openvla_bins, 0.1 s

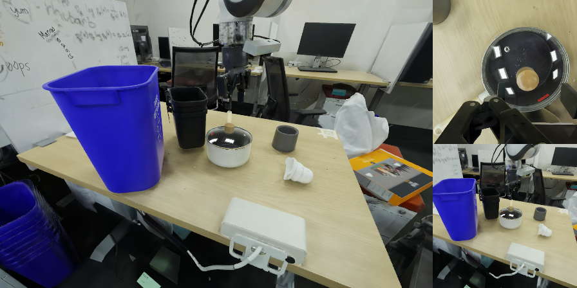R 59 -129 566, 4 86 51, -65 41 -64, 66. Camera 397, 2 -85 -53

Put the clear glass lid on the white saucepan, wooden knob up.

128 128 128 128 129 128 190
